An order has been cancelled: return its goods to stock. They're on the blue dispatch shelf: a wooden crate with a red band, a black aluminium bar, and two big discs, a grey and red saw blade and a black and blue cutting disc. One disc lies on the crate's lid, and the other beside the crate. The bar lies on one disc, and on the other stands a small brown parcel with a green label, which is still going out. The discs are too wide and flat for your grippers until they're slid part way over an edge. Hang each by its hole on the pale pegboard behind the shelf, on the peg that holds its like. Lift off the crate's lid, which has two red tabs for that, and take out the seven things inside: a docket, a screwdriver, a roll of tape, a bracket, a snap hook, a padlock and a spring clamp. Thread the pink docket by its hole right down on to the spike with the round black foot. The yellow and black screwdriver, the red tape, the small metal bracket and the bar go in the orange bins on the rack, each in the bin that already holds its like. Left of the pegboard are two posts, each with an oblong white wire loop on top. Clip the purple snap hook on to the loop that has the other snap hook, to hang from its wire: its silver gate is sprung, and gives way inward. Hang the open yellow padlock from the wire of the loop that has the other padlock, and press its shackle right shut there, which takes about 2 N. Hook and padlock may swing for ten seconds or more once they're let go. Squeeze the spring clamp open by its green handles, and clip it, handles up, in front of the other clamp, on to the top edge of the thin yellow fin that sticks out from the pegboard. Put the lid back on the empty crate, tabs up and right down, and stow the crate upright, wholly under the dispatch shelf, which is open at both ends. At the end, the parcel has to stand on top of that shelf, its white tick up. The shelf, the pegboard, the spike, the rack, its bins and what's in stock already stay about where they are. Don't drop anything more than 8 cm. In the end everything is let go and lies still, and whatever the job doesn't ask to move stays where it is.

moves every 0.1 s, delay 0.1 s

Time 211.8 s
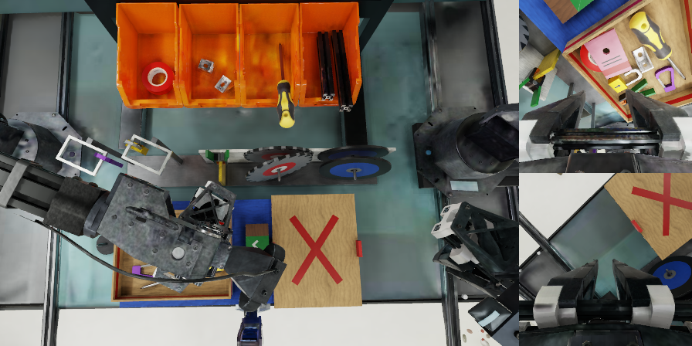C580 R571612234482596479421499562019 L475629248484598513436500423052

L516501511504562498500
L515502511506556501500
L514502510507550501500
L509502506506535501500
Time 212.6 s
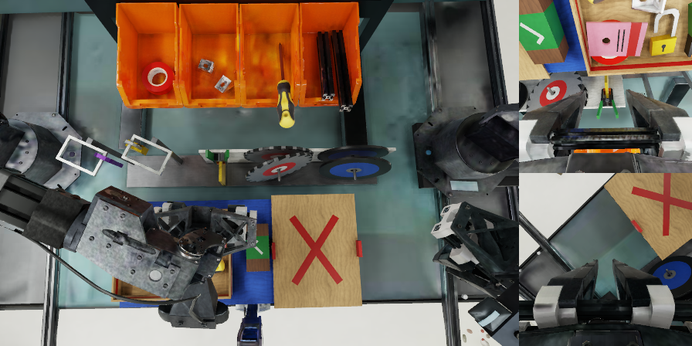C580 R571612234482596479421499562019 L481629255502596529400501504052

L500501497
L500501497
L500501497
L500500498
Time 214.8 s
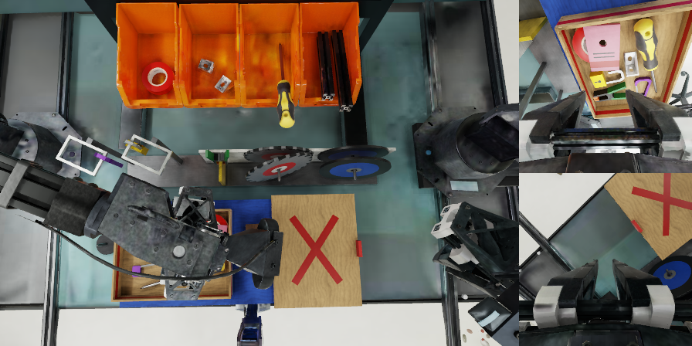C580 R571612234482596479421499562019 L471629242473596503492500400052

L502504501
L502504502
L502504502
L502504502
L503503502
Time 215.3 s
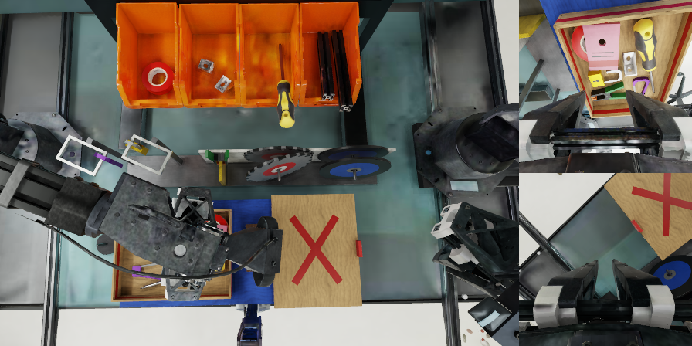C580 R571612234482596479421499562019 L471629242472596502493500400052

L502502501
hold
hold
hold
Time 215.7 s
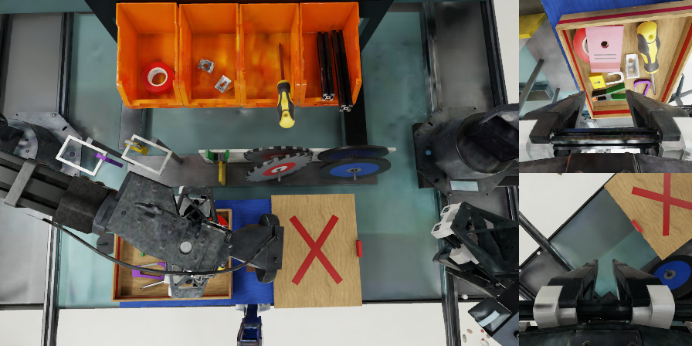C580 R571612234482596479421499562019 L471630243471596502494500400052

L502499501500505499500
L504498502499511497500
L507497506498526495500
L511496508498538493500
L512497510499551494500
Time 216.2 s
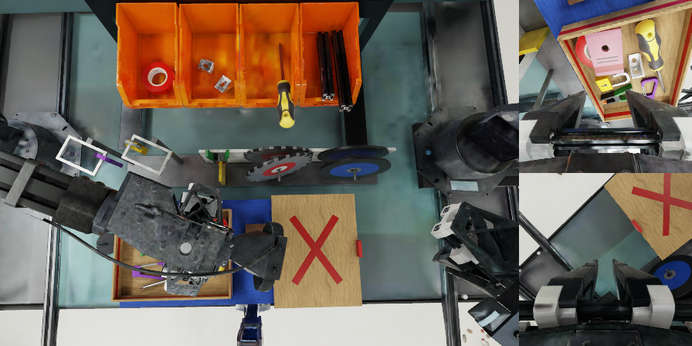C580 R571612234482596479421499562019 L473630245475597506474499403052

L512497511500558495500
L514496511501561497500
L514496512503562498500
L513495511504556499500
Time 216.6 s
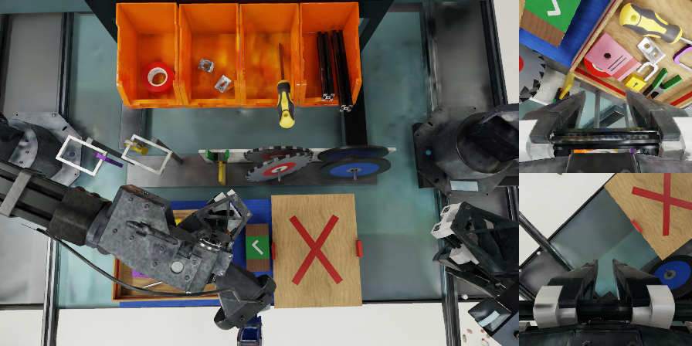C580 R571612234482596479421499562019 L478631249487597519416500446052

L511495509505550500500
L507495506505536500500
L504495504504524500500
L500495501502513499500
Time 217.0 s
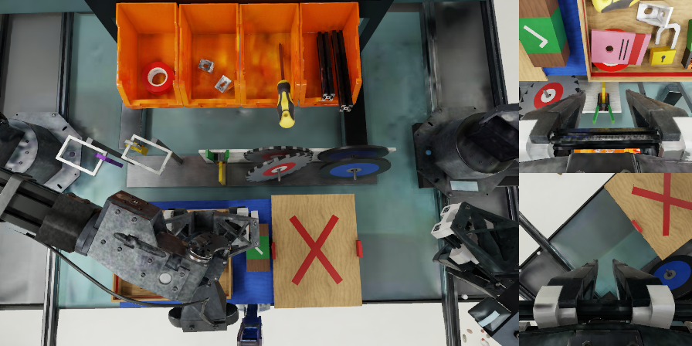C580 R571612234482596479421499562019 L482631253500596529400500501052

L498496500501506499500
L497495499
L496494499
L496495499
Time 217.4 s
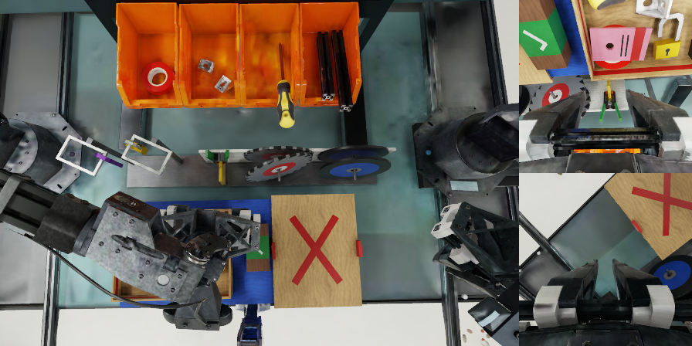C580 R571612234482596479421499562019 L483631254501596529400500504052

L496495499
L497496498
L498498499
hold
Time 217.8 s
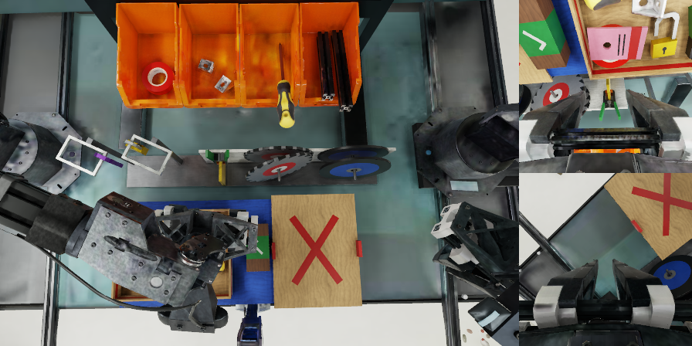C580 R571612234482596479421499562019 L482630253502596529400501506052

hold
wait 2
L500500498499494500500
L501500496498489499500
L496501493496474498500
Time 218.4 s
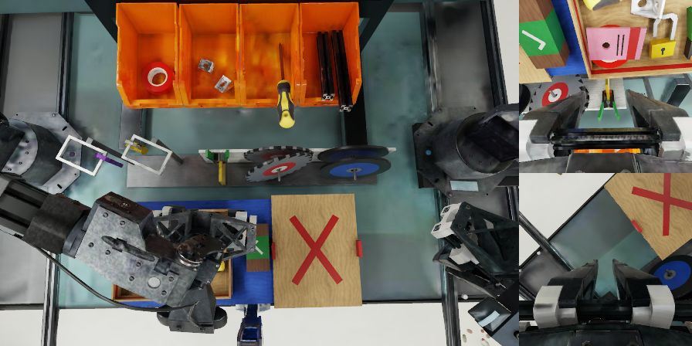C580 R571612234482596479421499562019 L481629253502596529400501501052

L494504491494461498500
L490505489494449499500
L489506489495442501500
L487505489497438503500
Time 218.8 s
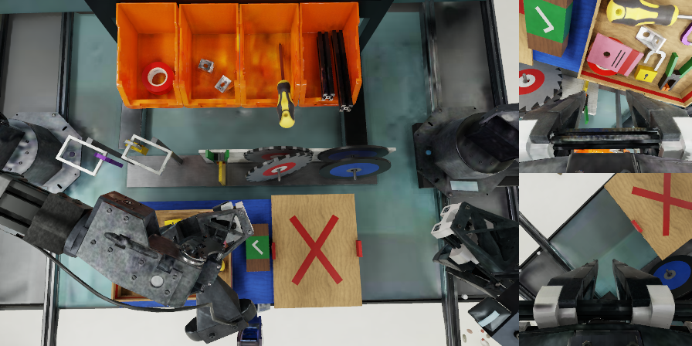C580 R571612234482596479421499562019 L477629248491598519416503445052

L486504488498438504500
L488504489500444506500
L490504491501450507500
L493504494502464507500
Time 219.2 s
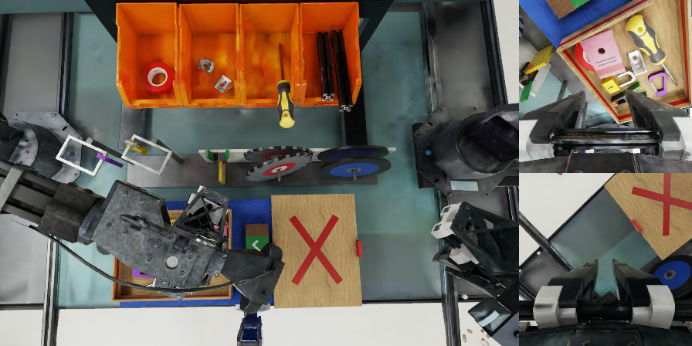C580 R571612234482596479421499562019 L472629244477597507474500403052

L496504497501476505500
L499505498501488504500
L501505500500494503500
L502505501500497502500
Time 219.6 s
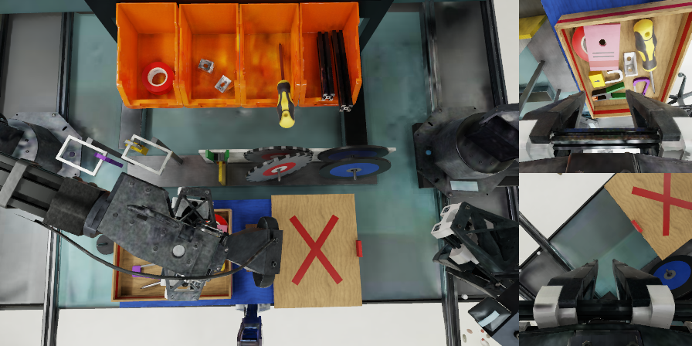C580 R571612234482596479421499562019 L471628242473596502493500400052

L503505502
L503505502
L503505502
L503504502
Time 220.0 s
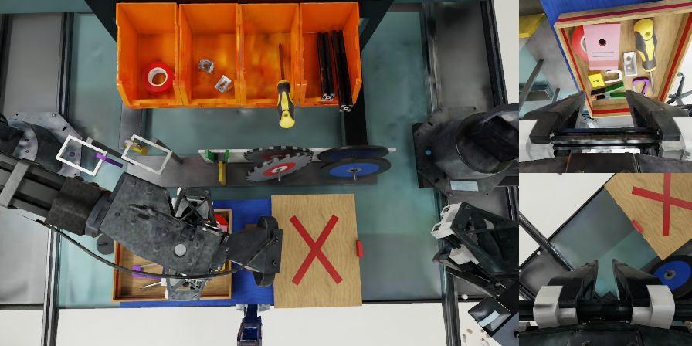C580 R571612234482596479421499562019 L471629242472596502494500400052

L502502501
L502501500
hold
hold
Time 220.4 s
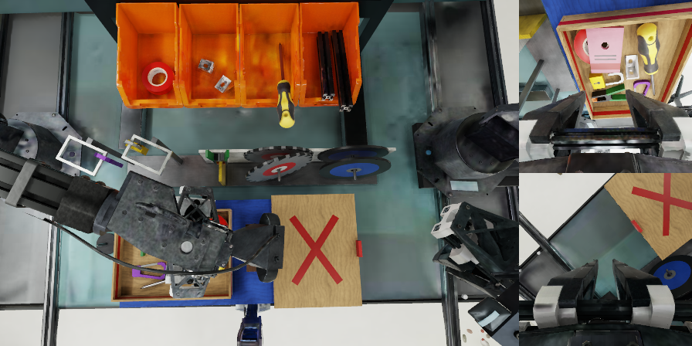C580 R571612234482596479421499562019 L471630243471596502495500400052

hold
L499503500
L498507501501500501500
L496514501
L496519501
L496523500
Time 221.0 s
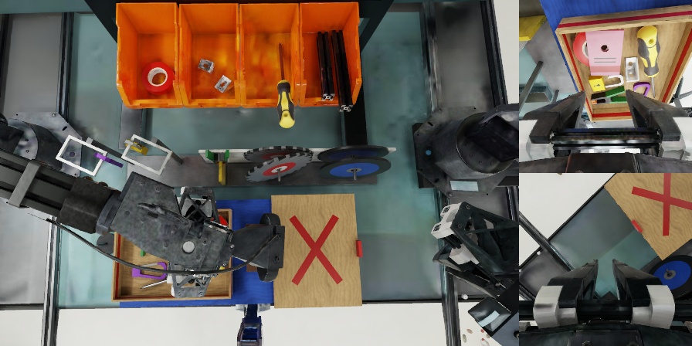C580 R571612234482596479421499562019 L472632243471596502495500400052

L496526500501501501500
L497524500
L498521501
L497515501500502501500
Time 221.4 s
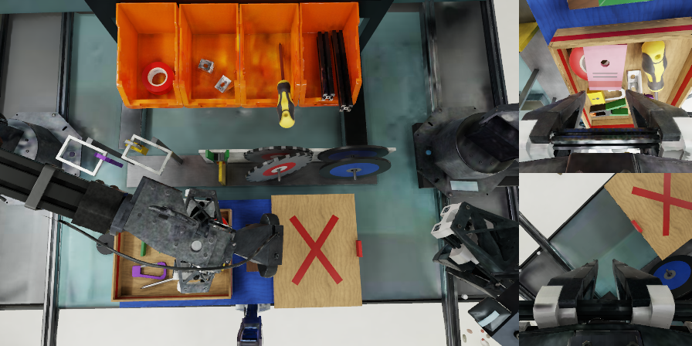C580 R571612234482596479421499562019 L472639242472596502496501400052

L497511501
L497507501
L496505501
L496504501
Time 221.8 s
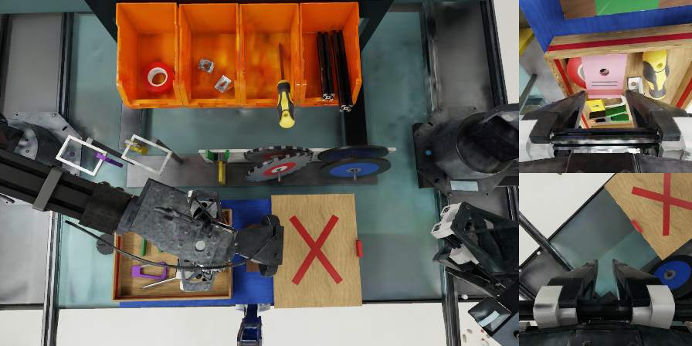C580 R571612234482596479421499562019 L472641242472596502495500400052

L495504500
L496504501
L497502500
L498501501
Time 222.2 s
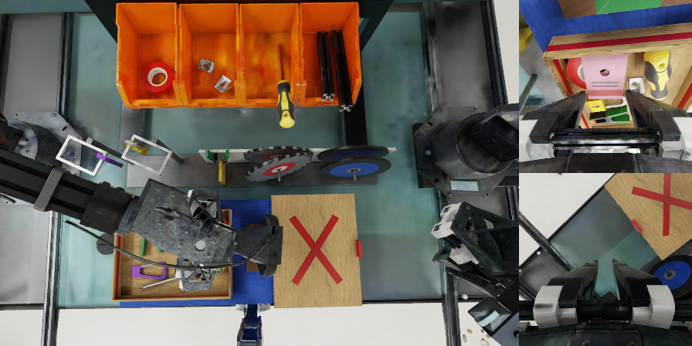C580 R571612234482596479421499562019 L472642243471596502494500400052

hold
hold
hold
hold
L500500500500500499460
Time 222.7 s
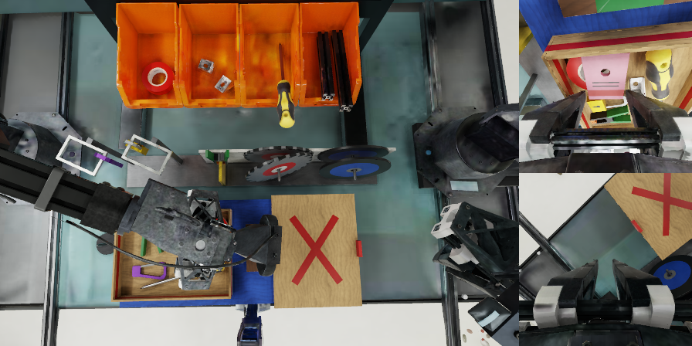C580 R571612234482596479421499562019 L471642243471596502494500400052

L499500499500500500460
L500500499500500500460
L500499500500500499460
L500499500500500499460
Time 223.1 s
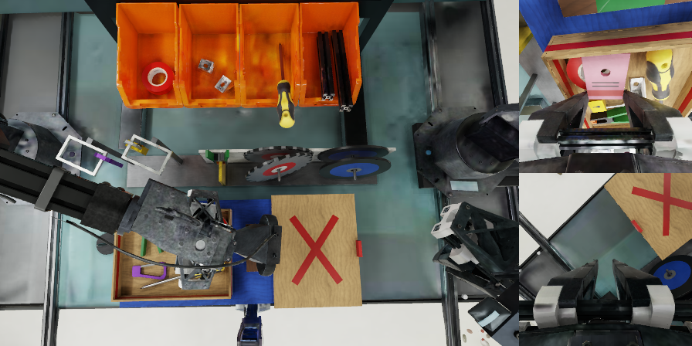C580 R571612234482596479421499562019 L471642243471596502494501400043

L502491498499500498490
L504483498499500497490
L503472498499500497490
L503461498499501497490
L494464500499514497490
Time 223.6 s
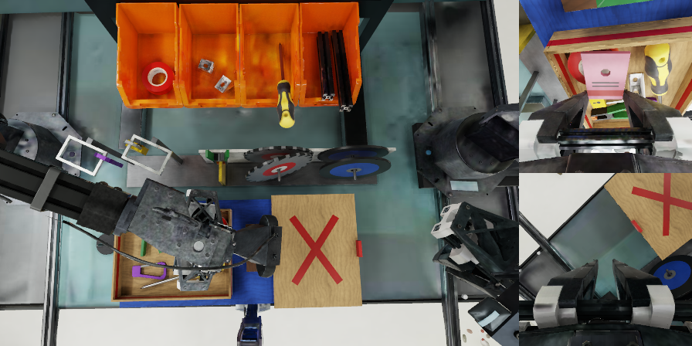C580 R571612234482596479421499562019 L471639243471596503493501400043

L487473504499526498490
L482481504499536498490
L479487505500540499490
L478491505501541499490
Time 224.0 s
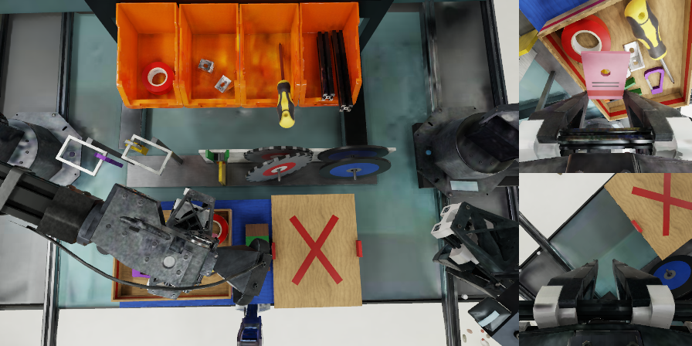C580 R571612234482596479421499562019 L465632244474596513454500411043

L479492504501542498490
L480493503500542498490
L480493502500542498490
L480494502500542499490
